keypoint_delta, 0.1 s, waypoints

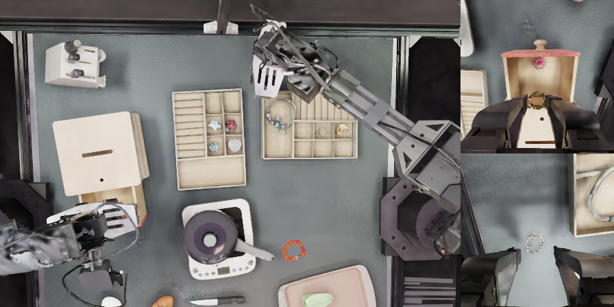R 122 836 129, 1 100 -1, -11 -1 -99, 38. L -186 730 -160, 0 100 -1, -99 0 -14, 20. Camera 868, 7 99 -7, 100 -7 0

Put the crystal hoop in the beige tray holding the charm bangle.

R500505500502500504501500495 L502500500518499502478499496
